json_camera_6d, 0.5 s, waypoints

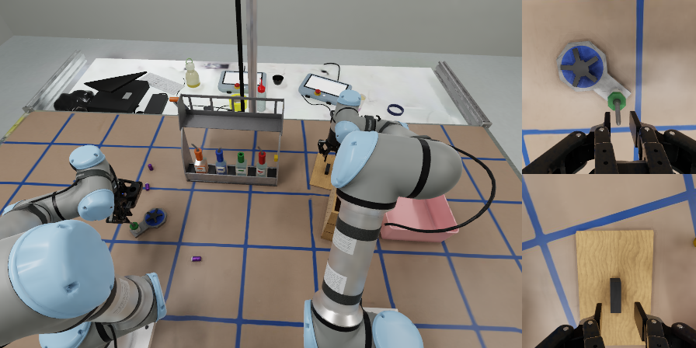R 297 -60 1176, -2 63 77, 95 25 -18, 40. L -462 149 954, -2 63 78, -6 77 -63, 26. Camera 949, 1 -63 -78
{"right": {"position": [0.297, -0.060, 1.176], "rotation": [0.310, -0.732, 0.606, 0.950, 0.251, -0.183], "gripper": 0.040}, "left": {"position": [-0.462, 0.149, 0.954], "rotation": [0.998, 0.060, -0.019, -0.058, 0.774, -0.631], "gripper": 0.026}}

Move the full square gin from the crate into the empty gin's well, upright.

{"right": {"position": [0.297, -0.086, 1.144], "rotation": [0.311, -0.736, 0.601, 0.950, 0.253, -0.183], "gripper": 0.040}, "left": {"position": [-0.463, 0.149, 0.954], "rotation": [0.998, 0.060, -0.019, -0.058, 0.775, -0.629], "gripper": 0.026}}
